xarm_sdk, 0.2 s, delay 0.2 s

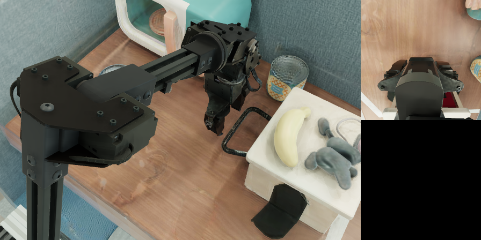R 359 19 64, -2 0 -100, 100 5 -2, 49. Camera 23 -168 597, 44 36 -82, 63 -77 0
arm.set_servo_cartesian([359.2, 18.5, 63.8, -178.8, 0.2, 93.1])
arm.set_gripper_position(834)

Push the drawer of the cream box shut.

arm.set_servo_cartesian([347.1, 47.9, 99.8, -178.8, 0.0, 93.9])
arm.set_gripper_position(850)
